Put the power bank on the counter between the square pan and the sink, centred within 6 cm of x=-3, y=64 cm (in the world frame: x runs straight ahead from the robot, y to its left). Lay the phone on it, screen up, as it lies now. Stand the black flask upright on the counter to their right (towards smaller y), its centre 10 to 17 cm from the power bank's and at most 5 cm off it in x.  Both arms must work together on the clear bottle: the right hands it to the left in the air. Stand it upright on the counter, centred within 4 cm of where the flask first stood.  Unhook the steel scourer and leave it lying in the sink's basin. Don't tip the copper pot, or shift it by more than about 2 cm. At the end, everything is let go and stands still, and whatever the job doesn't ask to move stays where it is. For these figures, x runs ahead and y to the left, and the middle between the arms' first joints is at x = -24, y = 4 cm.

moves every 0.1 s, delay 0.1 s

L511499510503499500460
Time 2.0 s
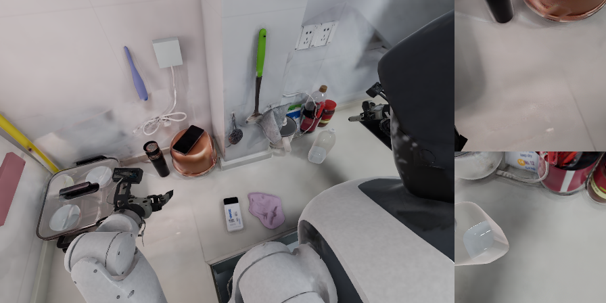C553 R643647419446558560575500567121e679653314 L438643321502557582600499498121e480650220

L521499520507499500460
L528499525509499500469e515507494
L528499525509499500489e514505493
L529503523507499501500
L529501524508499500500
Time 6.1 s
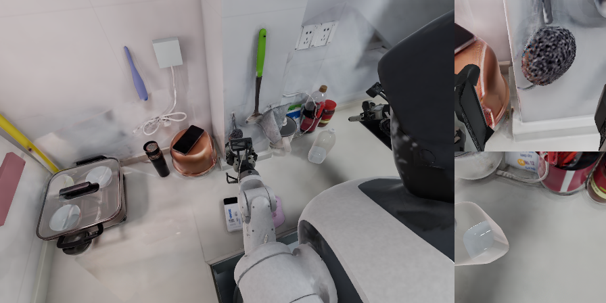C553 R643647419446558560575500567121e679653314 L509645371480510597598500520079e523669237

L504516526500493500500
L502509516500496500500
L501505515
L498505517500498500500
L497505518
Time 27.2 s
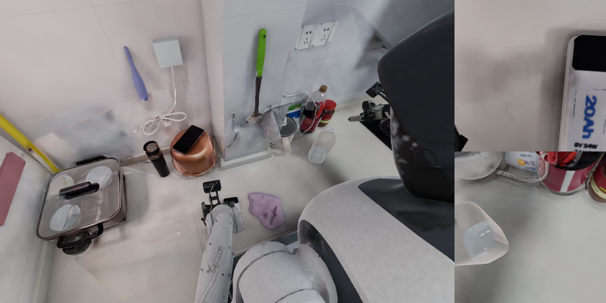C553 R643647419446558560575500567121e679653314 L489703332488583555598500521120e485653219

L515500505
L512500504
L511500504500501500500
L512500503
L510500503500502500500
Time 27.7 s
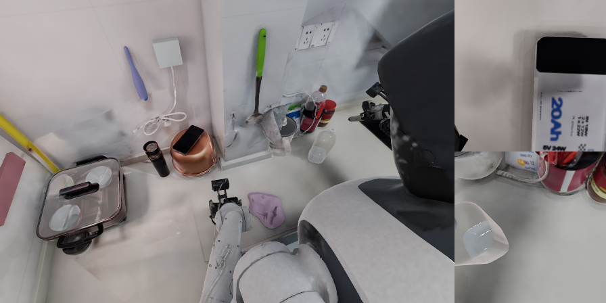C553 R643647419446558560575500567121e679653314 L496703334489582556598500519120e486655221

L509500503
L507500503
L506501502
L505501502
L506500501501501499500
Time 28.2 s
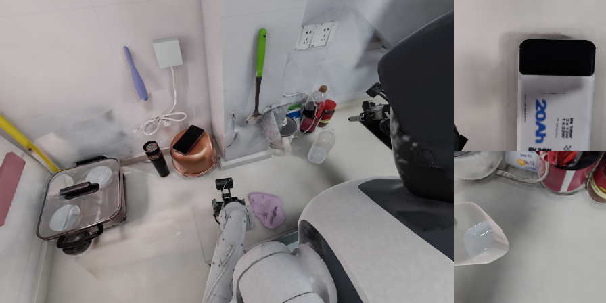C553 R643647419446558560575500567121e679653314 L500704335490582556599500517120e487657223

L505500501
L503500500
hold
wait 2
L503510494498501500500
L505518490
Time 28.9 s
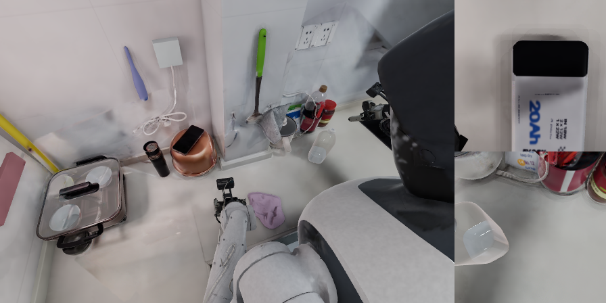C553 R643647419446558560575500567121e679653314 L501704335491582557599500516120e488657223

L505521488497501500500
L504512492
L503509494
L503510494499500500500
L503511492
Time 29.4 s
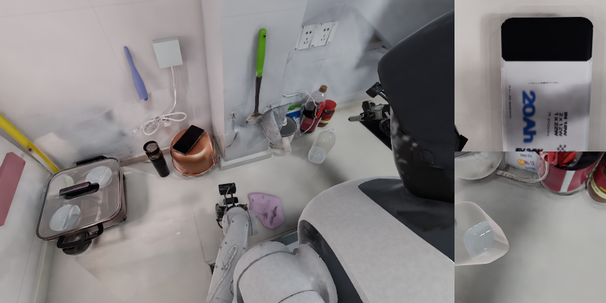C553 R643647419446558560575500567121e679653314 L503711331491583555599500515120e489656220

L502508495
L501507496499500499500
L501506496
L501505497
L501505497
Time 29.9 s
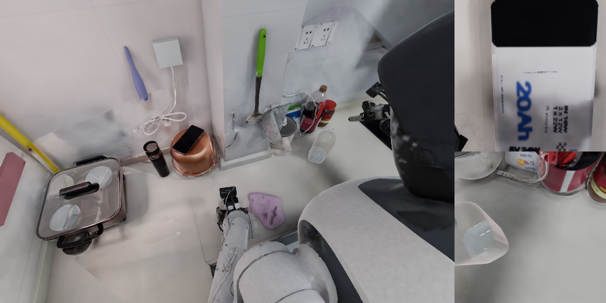C553 R643647419446558560575500567121e679653314 L504714329492584553599500515120e489656219

L501505496499500500500
L501505497
L501503498
hold
hold
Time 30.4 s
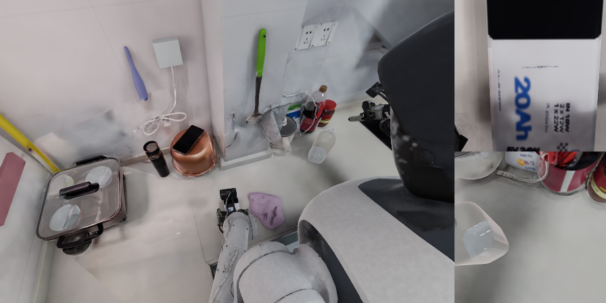C553 R643647419446558560575500567121e679653314 L504716328492585553599500515120e490656218

hold
L500500500500501500460
L500500500500501500460
L499500500500500500460
L499500500500500500460
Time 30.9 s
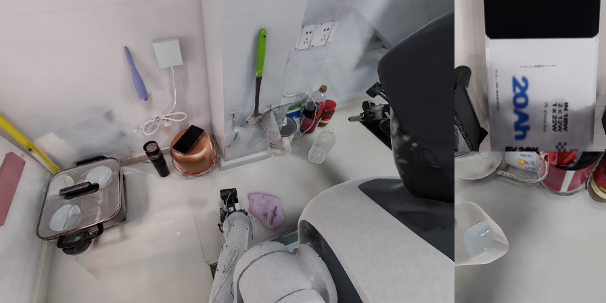C553 R643647419446558560575500567121e679653314 L504716328493585553599500514084e490655218

L500500500500500500460
L500500500500500500460
L500500500500500500460
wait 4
L485483502
L470465505500498500490
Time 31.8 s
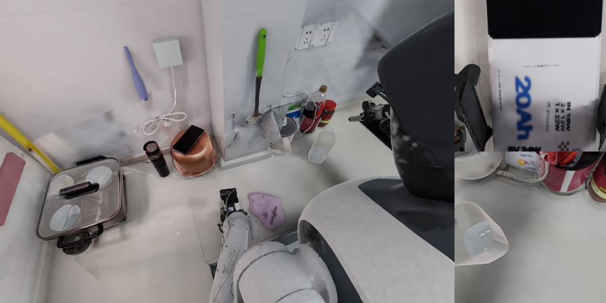C553 R643647419446558560575500567121e679653314 L504715328493585552599499514078e489655218

L461466505502496502490
L463478501502496502490
L465492492500495501490
L464495490501494501490
L464498489501494501490
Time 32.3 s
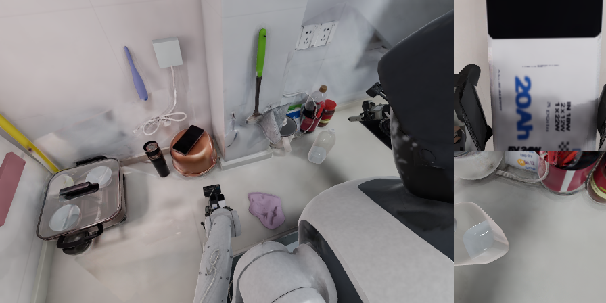C553 R643647419446558560575500567121e679653314 L487706326489585551598500521078e484650216

L464498489500494501490
L464498489500494500490
L463497490501494501490
L463498489501494501490
L464498488501494501490
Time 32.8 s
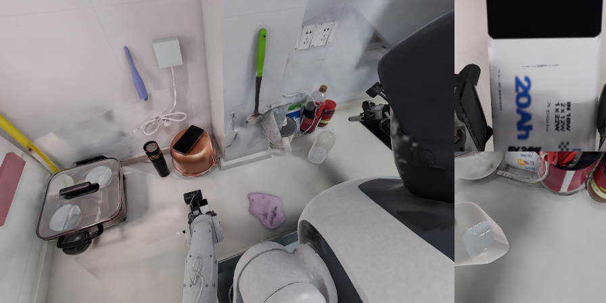C553 R643647419446558560575500567121e679653314 L470706320484585550595499531078e484646210

L464498487500494501490
L465498486500494501490
L465498485501493501490
L466498484501493501490
L467499483500493500490
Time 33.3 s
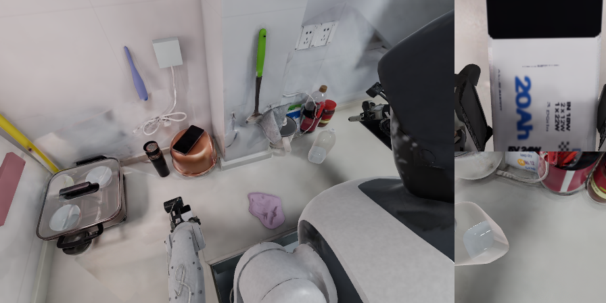C553 R643647419446558560575500567121e679653314 L453706313479585548591500541078e485643207

L468499482500493500490
L468499480501493501490e509500494
L469500479501493501490e510501494
L470500478501493501490
L471500477501493501490
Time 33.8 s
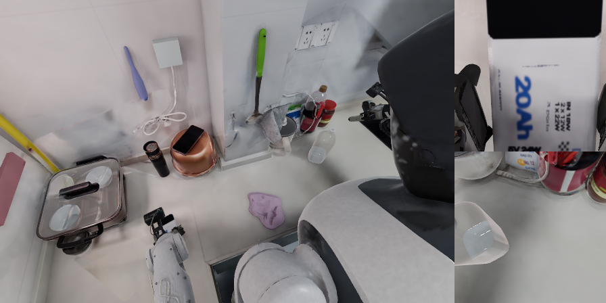C553 R643647419446558560575500567121e679653314 L438707303474585545586500551078e488642204

L472501475500493500490
L473501475500493500490
L473500475500493501490
L474500474500493501490
L474501474501493501490
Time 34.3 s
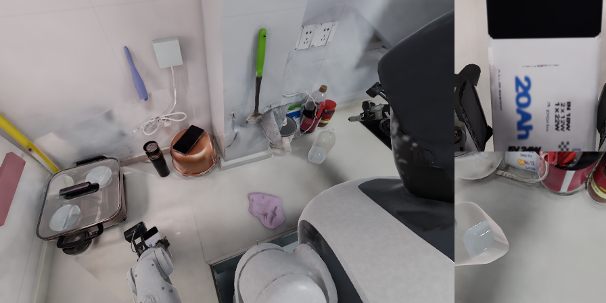C553 R643647419446558560575500567121e679653314 L425708291469585542580500560078e490641201

L474501474501493501490
L484500484500495500490
L486502487500496500490
L486504487501497500490
L483503486501496501490
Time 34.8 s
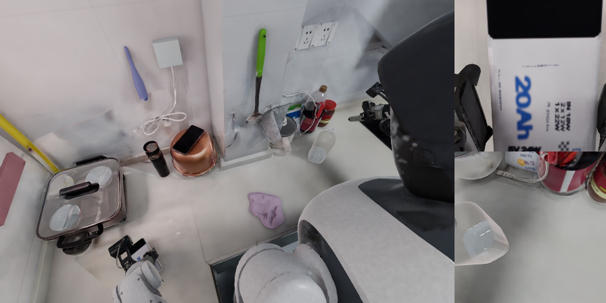C553 R643647419446558560575500567121e679653314 L416710281465585539574500567078e492641200

L490501493
L492503497
L493505498
L493506497
L494504499
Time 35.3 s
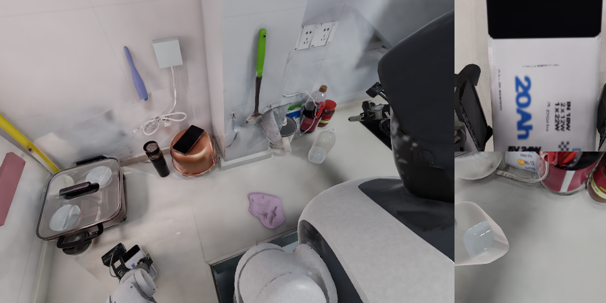C553 R643647419446558560575500567121e679653314 L412713276464585538572500569078e491641200

L494503500
L495502501
L496502500
L496501500
L496501500
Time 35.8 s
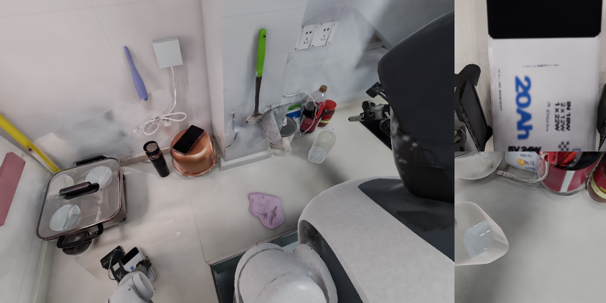C553 R643647419446558560575500567121e679653314 L410716275464585538572500569078e491641201

L496501501
L497500502
L499499502
L499499502
hold
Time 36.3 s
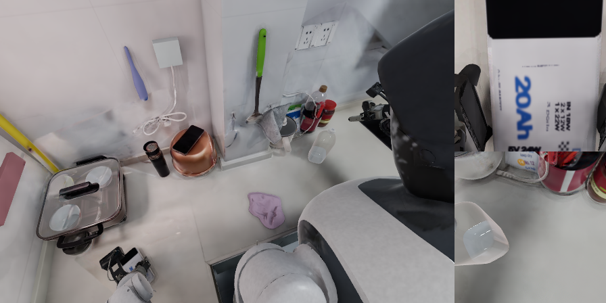C553 R643647419446558560575500567121e679653314 L409716275464585538572500569078e491641201

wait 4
L500499500500499500520
L500499500500499500520
L500499500500500500518
hold
L501481507500501500500
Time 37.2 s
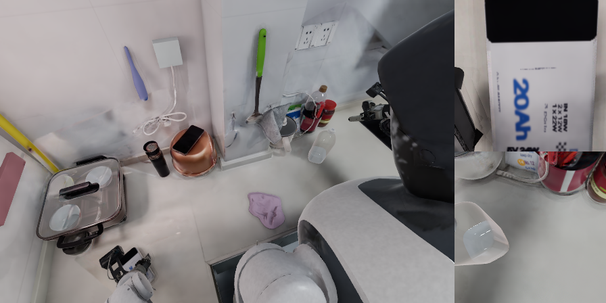C553 R643647419446558560575500567121e679653314 L409715275463585538572500569097e490641201

L502460515
L511465523501504501500
L522484524501506501500
L529497523500507500500
L530499523500507500500
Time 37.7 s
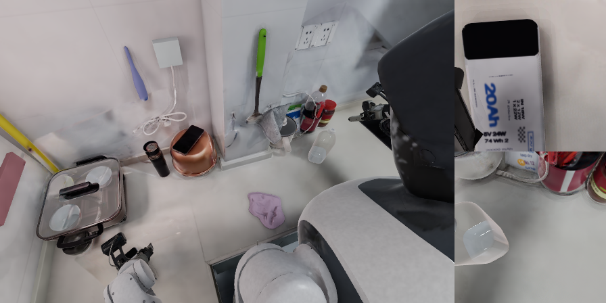C553 R643647419446558560575500567121e679653314 L415704284465584541576500565097e490640200

L530498523500507500500
L530498523500506500500
L529498523500506500500
L529498525501507500500
L528495526501508500500
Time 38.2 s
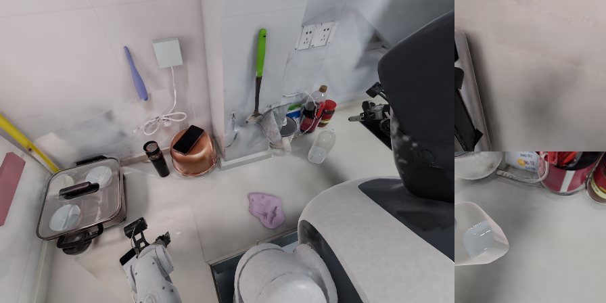C553 R643647419446558560575500567121e679653314 L429702296469584545583500556097e490640201

L527494527501508500500
L523492529501508500500
L522490530501508500500
L518487531501509500500
L515486532501509500500
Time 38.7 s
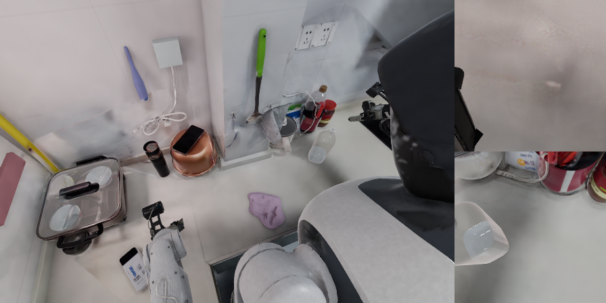C553 R643647419446558560575500567121e679653314 L440698309475583550590500544097e485641205

L511483533501510500500
L509481533501510500500
L504488521501506501500e488503515
L503483529501509501500e482502523
L505475542501513499500
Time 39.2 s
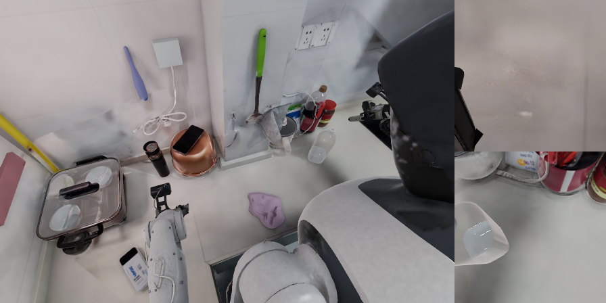C553 R643647419446558560575500567121e679653314 L445691324483582554595500530097e475642214

L502465554502515500500
L502466553501515501500
L502466553502516501500
L502466553502516501500
L502466552502515500500
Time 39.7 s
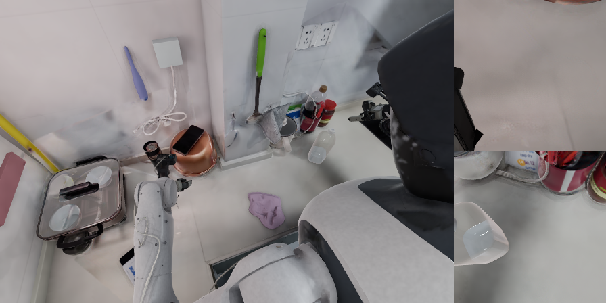C553 R643647419446558560575500567121e679653314 L447676348499581558600499503097e461638235

L503464553502515500500
L504465554502515500500
L505464555502515500500e494482561
L505464554502515499500e497475560
L503464553502515500500
